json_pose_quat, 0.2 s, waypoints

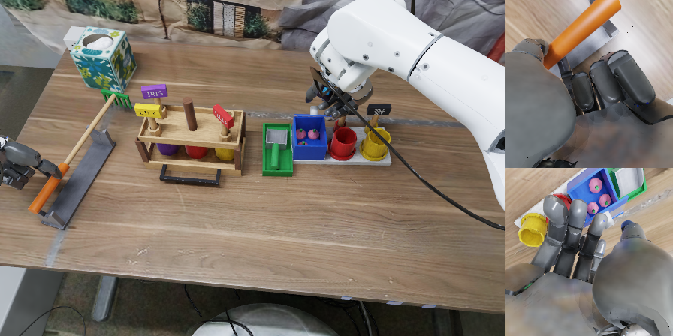R 685 -23 174, 46 56 -69, 47 -81 -35, 34, tips -72 141 236, -73 186 233, -92 134 186, -105 129 162, -108 128 139. L 471 520 88, -23 -69 -69, 10 69 -72, 16, tips -68 148 217, -69 178 218, -36 153 135, -15 153 131, 1 157 123. Camera 98 48 786, 54 7 -84, 12 -99 0
{"right": {"position": [0.685, -0.023, 0.174], "rotation": [0.253, -0.902, -0.177, -0.302], "gripper": 0.034, "thumb": [-0.072, 0.141, 0.236], "index": [-0.073, 0.186, 0.233], "middle": [-0.092, 0.134, 0.186], "ring": [-0.105, 0.129, 0.162], "little": [-0.108, 0.128, 0.139]}, "left": {"position": [0.471, 0.520, 0.088], "rotation": [0.087, -0.094, -0.914, 0.385], "gripper": 0.016, "thumb": [-0.068, 0.148, 0.217], "index": [-0.069, 0.178, 0.218], "middle": [-0.036, 0.153, 0.135], "ring": [-0.015, 0.153, 0.131], "little": [0.001, 0.157, 0.123]}}

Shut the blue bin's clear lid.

{"right": {"position": [0.691, -0.029, 0.172], "rotation": [0.237, -0.902, -0.184, -0.309], "gripper": 0.036, "index": [-0.073, 0.185, 0.233], "little": [-0.107, 0.128, 0.139]}, "left": {"position": [0.470, 0.519, 0.057], "rotation": [0.078, -0.099, -0.913, 0.388], "gripper": 0.000}}
